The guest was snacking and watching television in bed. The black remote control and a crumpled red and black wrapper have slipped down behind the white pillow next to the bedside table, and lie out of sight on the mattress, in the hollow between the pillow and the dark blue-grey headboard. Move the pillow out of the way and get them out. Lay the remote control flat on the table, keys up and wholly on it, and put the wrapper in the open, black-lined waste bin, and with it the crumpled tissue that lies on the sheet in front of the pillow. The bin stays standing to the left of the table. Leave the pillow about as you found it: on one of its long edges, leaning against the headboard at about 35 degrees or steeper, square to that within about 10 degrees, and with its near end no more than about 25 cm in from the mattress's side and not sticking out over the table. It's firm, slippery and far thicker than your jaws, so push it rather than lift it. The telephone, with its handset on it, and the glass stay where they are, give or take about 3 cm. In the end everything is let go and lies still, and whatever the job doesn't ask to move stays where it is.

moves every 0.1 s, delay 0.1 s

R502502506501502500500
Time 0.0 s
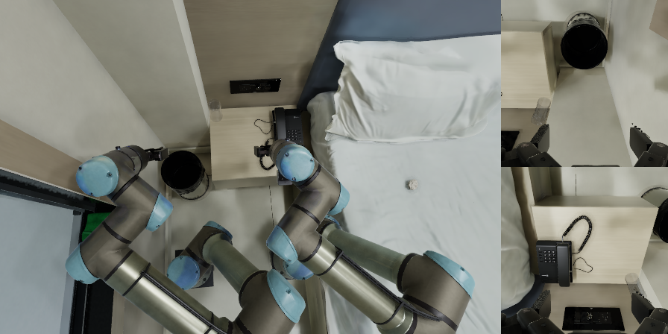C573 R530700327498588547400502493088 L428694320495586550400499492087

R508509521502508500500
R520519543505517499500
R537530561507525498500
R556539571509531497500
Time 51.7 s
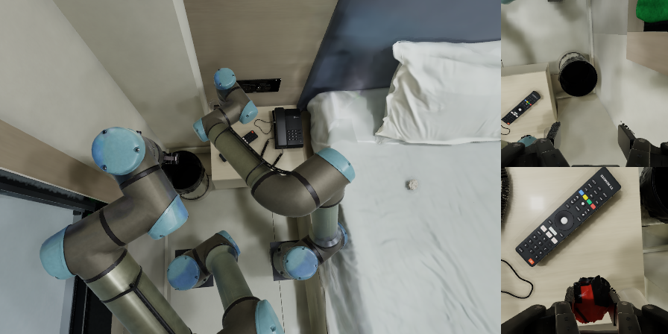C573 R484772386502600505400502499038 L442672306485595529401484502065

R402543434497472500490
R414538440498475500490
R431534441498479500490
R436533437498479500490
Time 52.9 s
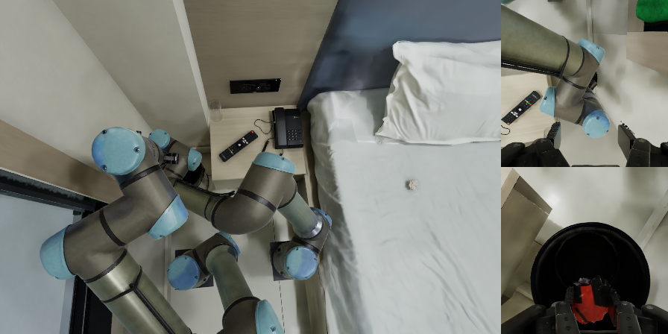C573 R428797340500600500419500442038 L442672306485595529401484502065

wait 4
R499514500499500498490
R497547500497499495490
R497591499493499491490
R502624496490499488490
R510636491489500487490
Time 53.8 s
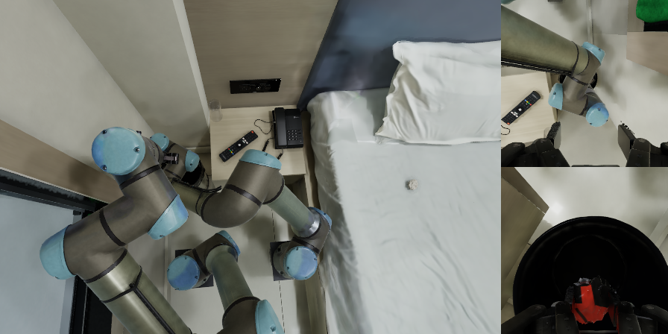C573 R427825339509599492419503441038 L442672306485595529401484502065

R517622488491500489490
R516585489494500493490
R509539495497500497490
R502510499
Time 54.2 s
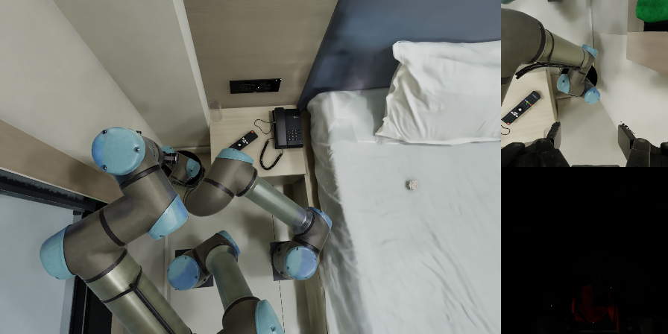C573 R432858336520597484420506441038 L442672306485595529401484502065

hold
hold
hold
R500497500500500500528
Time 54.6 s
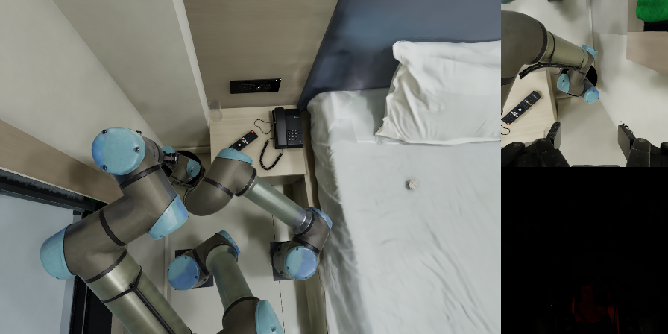C573 R432859336520597483420506441038 L442672306485595529401484502065

R500494500500500500528
R500494500500500500528
R500496500500500500522
R500499500500500500510
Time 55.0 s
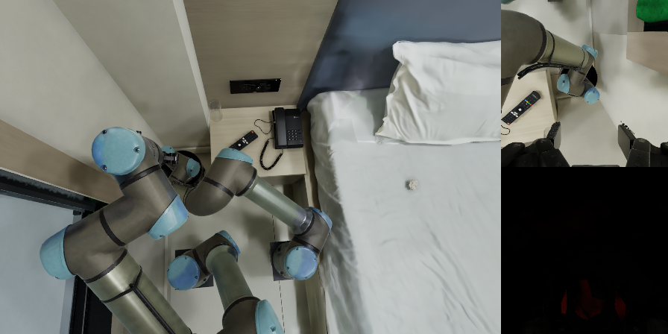C573 R432858336520597483420506441061 L442672306485595529401484502065

hold
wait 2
R497485502501500501500
R490451507504500504500
R484407512508500508500
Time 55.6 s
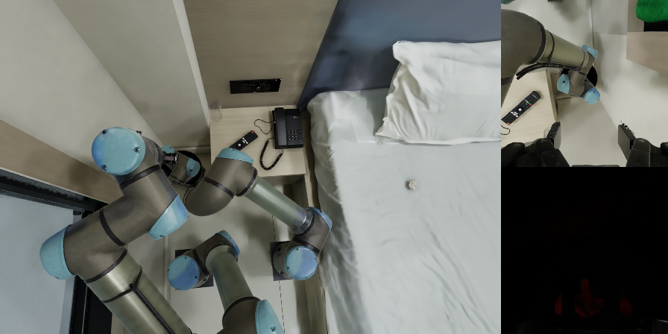C573 R431852337519597485420506441066 L442672306485595529401484502065

R484375513510500512500
R490367509511501513500
R498384504509501512500
R502422501507501508500
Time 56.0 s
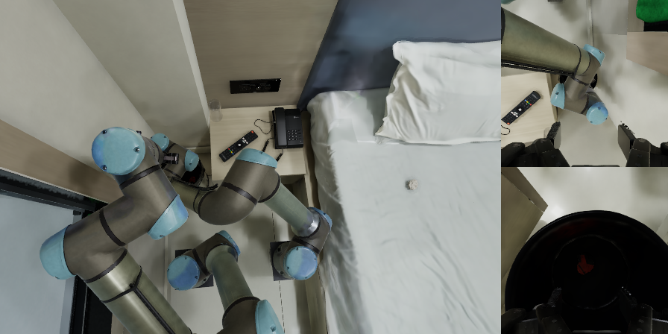C573 R427812341505600496419502442066 L442672306485595529401484502065

R502465499503500503500
R501492500
hold
hold
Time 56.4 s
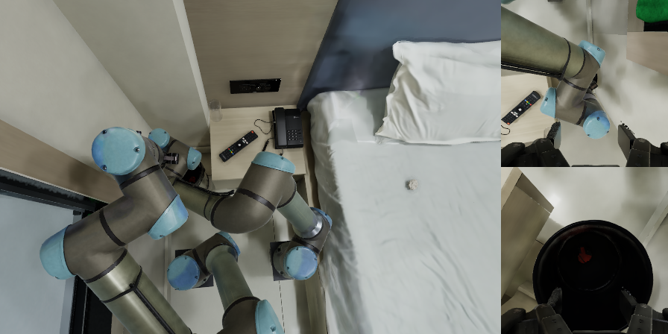C573 R428798341500600500418500442066 L442672306485595529401484502065

hold
R504499504500501500500
R515494515501504500500
R533485533502509501500
R553476549503515501500
R574469562503520500500
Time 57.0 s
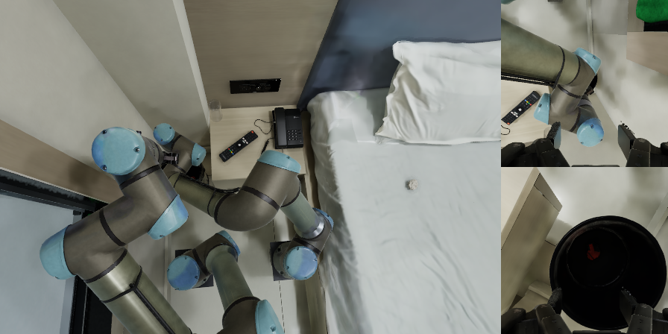C573 R435795348500600502415501448066 L442672306485595529401484502065

R594463569504524500500
R615458572505527500500
R634453569506530500500
R591470542504520500500
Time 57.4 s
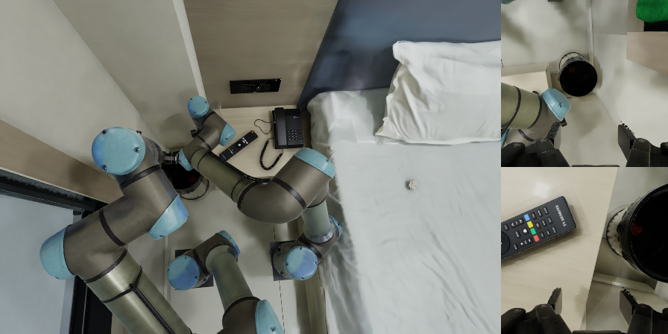C573 R471781373501600507403503476066 L442672306485595529401484502065

R601468534504522499500
R626462530505526499500
R613465526504523499500
R616466513504524499500
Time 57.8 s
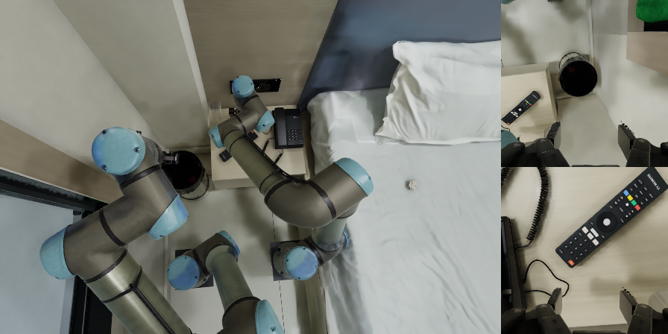C573 R513768387505599512400504508066 L442672306485595529401484502065

R636462501505529498500
R621465500505525499500
R619466485504525498500
R633463469504528498500
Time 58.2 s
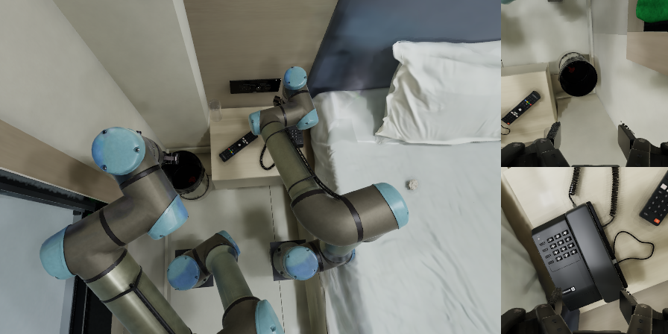C573 R555755389511598515407504538066 L442672306485595529401484502065

R618467471504526498500
R608469459504524498500
R616467442504528497500
R603470447504524497500
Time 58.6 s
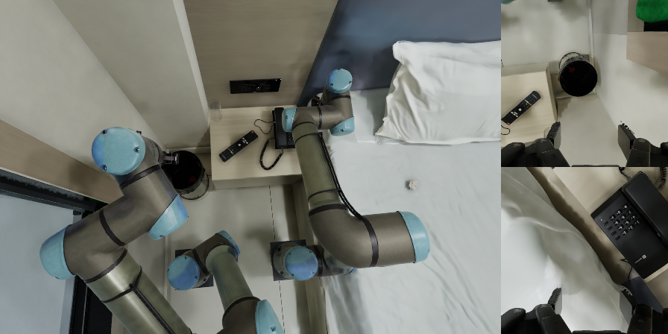C573 R598743376519597515425504566066 L442672306485595529401484502065

R589472440504523497500
R589472427503525496500
R579475434503523497500
R563478435503520497500
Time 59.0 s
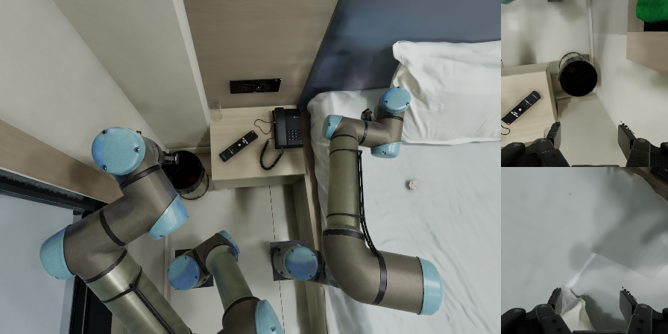C573 R635732352528595512451503587066 L442672306485595529401484502065

R561478427503521497500
R574472402503527496500
R555477414502523497500
R540482428502518497500
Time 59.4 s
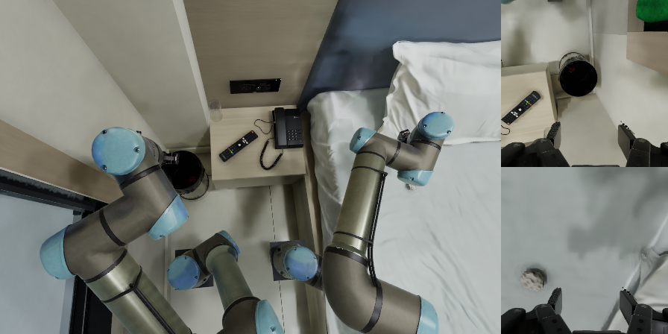C573 R658723324534594507476501597066 L442672306485595529401484502065

R527487446501514498500
R515492466501508498500
R506497485500504499500
R501498496
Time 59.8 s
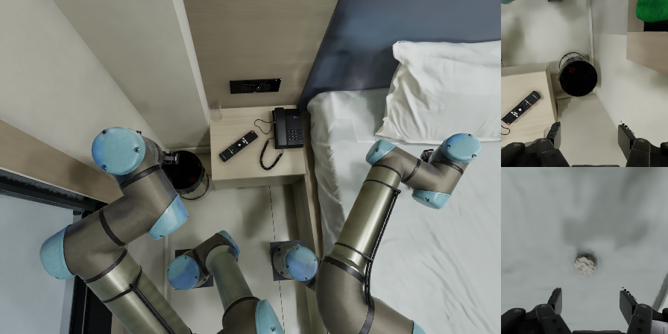C573 R668718306538593503492500600066 L442672306485595529401484502065

hold
hold
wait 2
R501506500500500502500
R503512500500500503500
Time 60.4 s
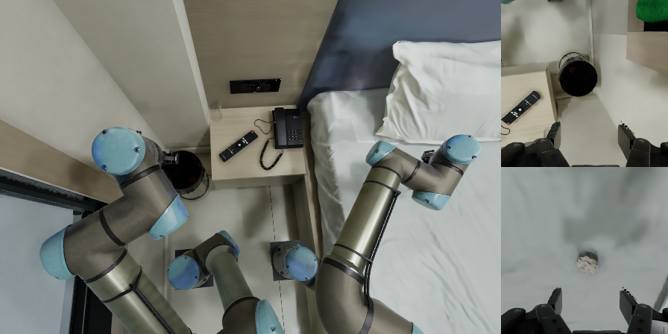C573 R667719305537593502493501600066 L442672306485595529401484502065

R504516500500500504500
R504516500500500504500
R503518499500500504500
R504518499500500504500
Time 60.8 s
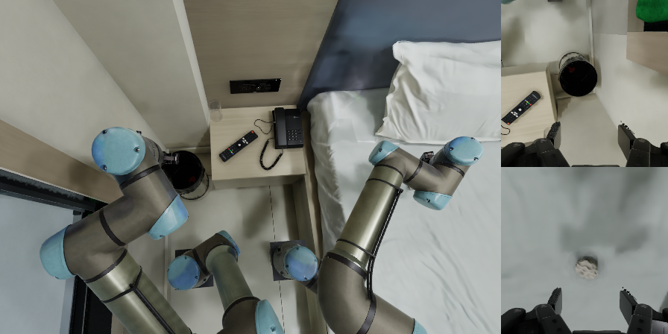C573 R669724306533594502493500600066 L442672306485595529401484502065

R504518499499500504500
R503514500499500504500
R503513500499500503500
R503514500500500503500
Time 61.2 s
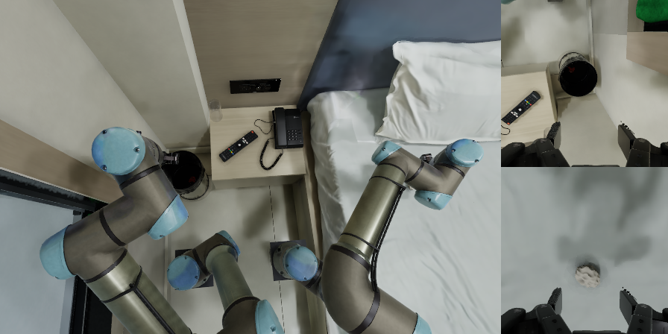C573 R670729306529596502493500600066 L442672306485595529401484502065

R504517500500500504500
R504518499500500505500
R504517499499500504500
R504516500500500504500
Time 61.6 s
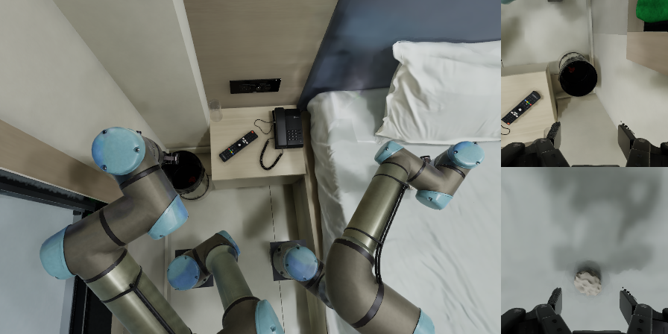C573 R671735306524597501493500600066 L442672306485595529401484502065

R504516500500500504500
R503514499500500503500
R504513500499500503500
R504514500500500503500
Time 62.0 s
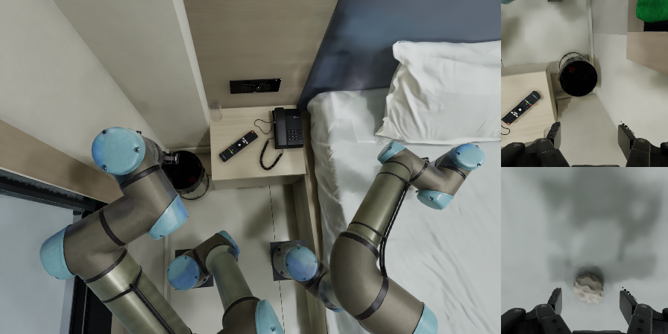C573 R672740306520598501493500600066 L442672306485595529401484502065

R504517500500500504500
R504517499500500504500
R503518499499500505500
R504517499499500504500
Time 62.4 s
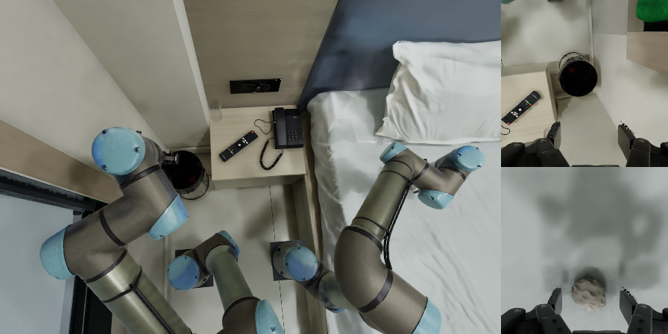C573 R674746306515599501493500600066 L442672306485595529401484502065

R504516500500500504500
R503513500
R502508500500500502460
R501502500500500501460
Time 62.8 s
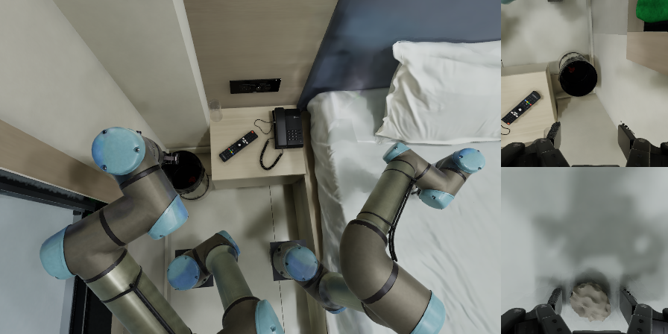C573 R675751306511599501493500600066 L442672306485595529401484502065

R500501499500500501460
R499499498500500500460
R499499499500500500464
R499499499500500500466
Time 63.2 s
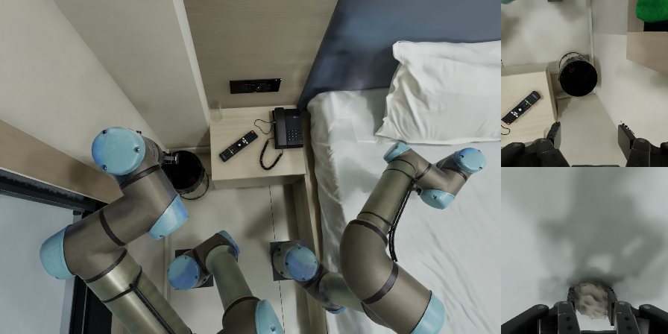C573 R675750305511599500493501600034 L442672306485595529401484502065

R499499498500500501467
R500499500501500500468
hold
hold
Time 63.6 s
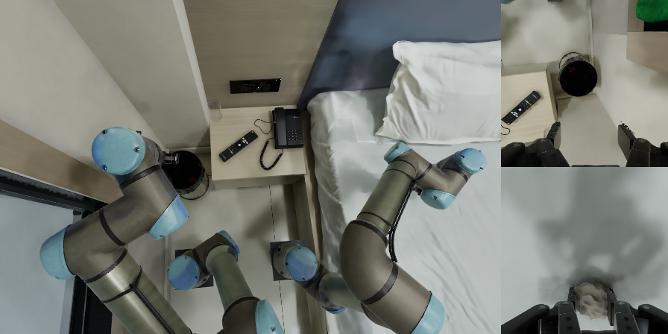C573 R675750305511599501493500600033 L442672306485595529401484502065

hold
hold
R499494499
R499488500
R499483500
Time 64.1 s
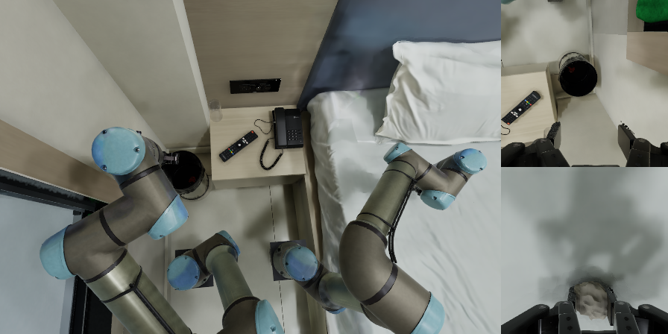C573 R674749305511599501493500600033 L442672306485595529401484502065

R499483501
R499482501
R499482501
R499482501
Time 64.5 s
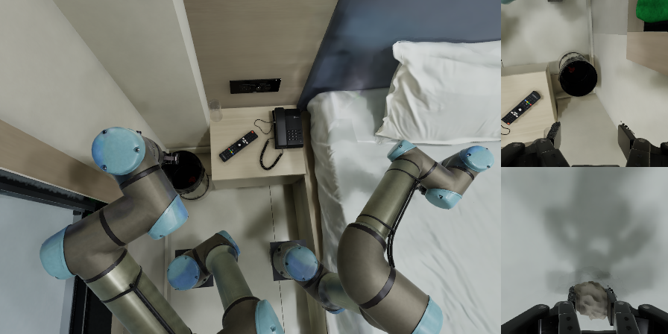C573 R674743305510599501493500600033 L442672306485595529401484502065

R499483501
R500487501
R499488501
R497486502
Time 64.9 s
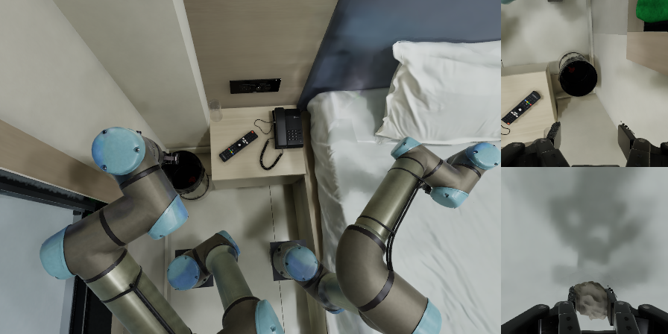C573 R674738305510599501493500600033 L442672306485595529401484502065

R496483502
R496483502
R496483502
R496482502
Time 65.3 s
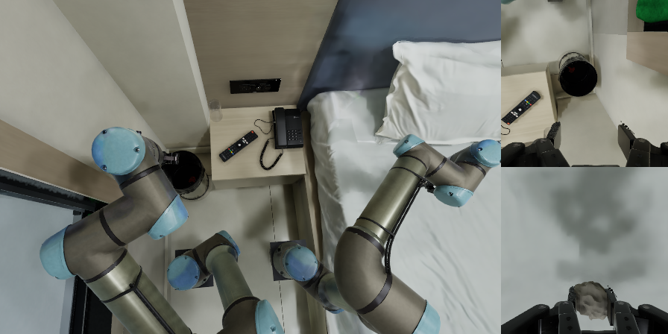C573 R672732305510599501493500600033 L442672306485595529401484502065

R496482502
R496483502
R497488502
R497488502
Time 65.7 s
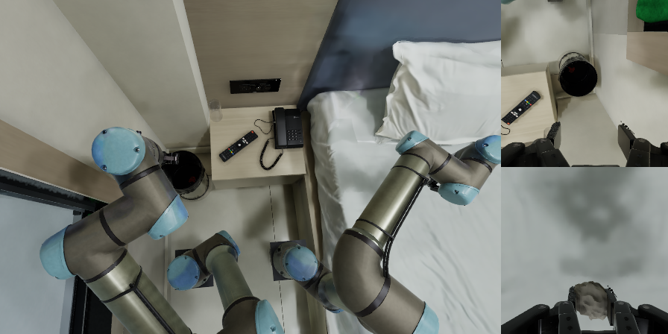C573 R671727306510599501493500600033 L442672306485595529401484502065

R497487502
R496483502
R496483502
R495483502
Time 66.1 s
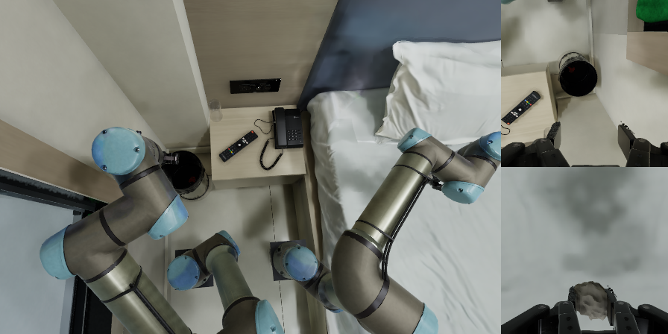C573 R669721306510599501493500600033 L442672306485595529401484502065

R495483502
R495484502
R495483502
R497489502
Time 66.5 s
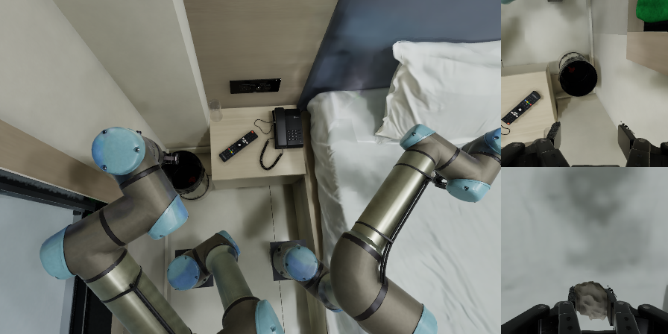C573 R667716307510599501493500600033 L442672306485595529401484502065

R499494501
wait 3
R499500505500499500490
R494503516500496500490
R486509533499492501490
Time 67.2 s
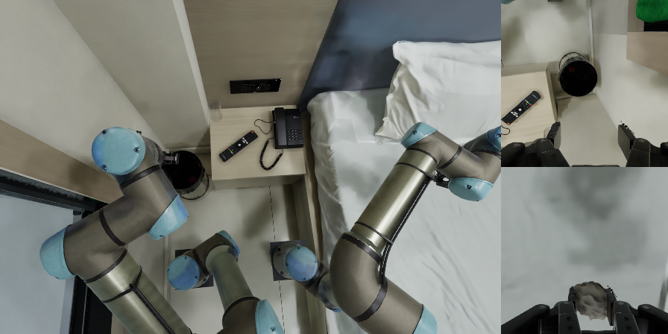C573 R667714308511599501492500600033 L442672306485595529401484502065

R476514551499487501490
R465519567499483501490
R452523580500479501490
R437528589500476501490
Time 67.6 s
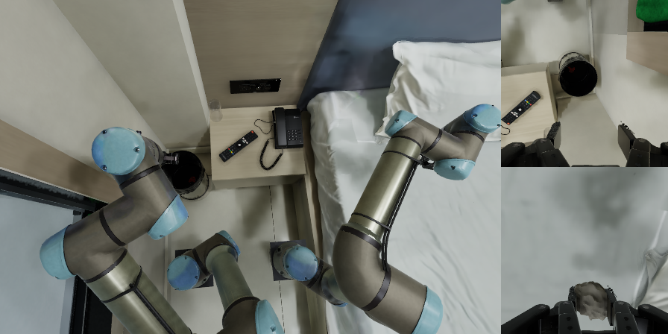C573 R657719327510600502475501597032 L442672306485595529401484502065

R420533594499473501490
R403536595499470501490
R386540593498468502490
R370542586498466502490
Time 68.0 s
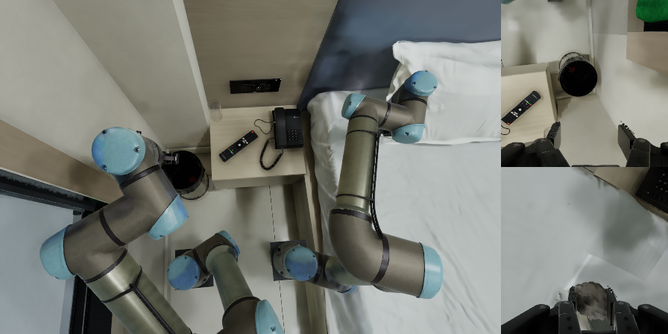C573 R627731361507600504444501583032 L442672306485595529401484502065

R412528552498478501490
R403529544499477500490
R381535541499474501490
R393531535499477501490
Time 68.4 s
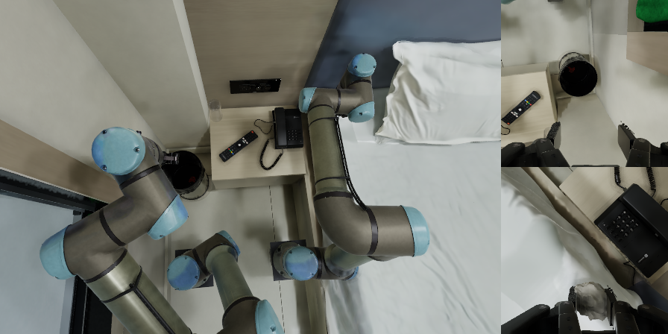C573 R589742383505600504420501560032 L442672306485595529401484502065

R390532523499477501490
R372536514499473500490
R385533511499476500490
R388533497498477500490
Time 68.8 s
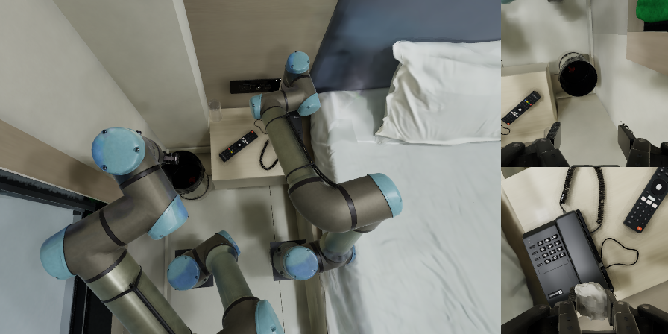C573 R537757393502600504403501526032 L442672306485595529401484502065

R374537485498475500490
R388532485498477500490
R395531476499478500490
R388535463499476500490
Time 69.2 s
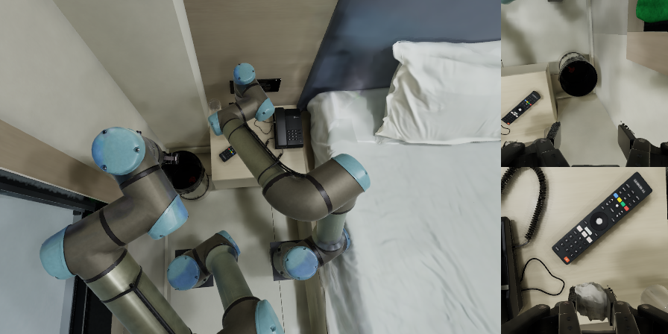C573 R502767388501600503400501501032 L442672306485595529401484502065

R400531466499479500490
R412529459498481500490
R410531450498480500490
R384539430498473500490
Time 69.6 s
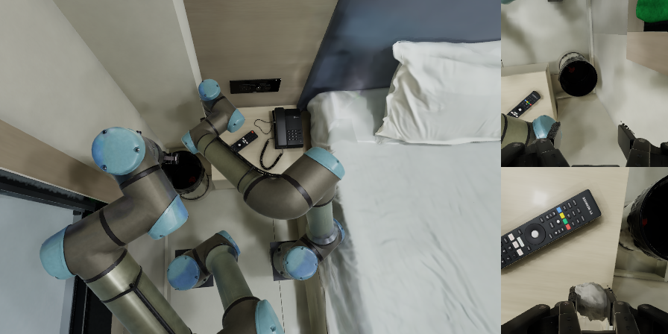C573 R462779372500600502404501472032 L442672306485595529401484502065

R404535432499477500490
R422530436499480500490
R440525445499484500490
R459519457499488499490
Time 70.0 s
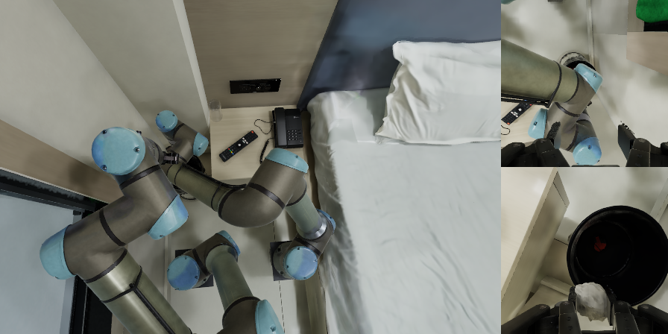C573 R430790349500600501415500447032 L442672306485595529401484502065

R476513473499493499490
R490506488500497500490
R498502497
R500501500
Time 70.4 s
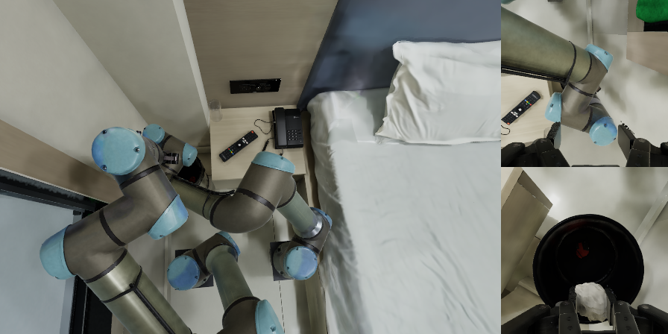C573 R424793343500600500418500442032 L442672306485595529401484502065

hold
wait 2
R497515501
R492551504499500499490
R488599506
